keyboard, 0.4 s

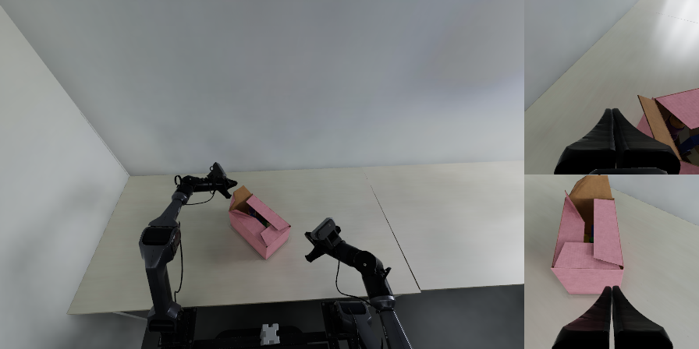R 183 729 313, -52 60 60, 75 -1 66, 0. L -119 788 593, 73 53 43, 51 0 -86, 0. Camera 987, 1 77 64, 100 -2 0

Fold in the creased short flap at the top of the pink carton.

R> f1 L> d23 f11 s20 k1 j1
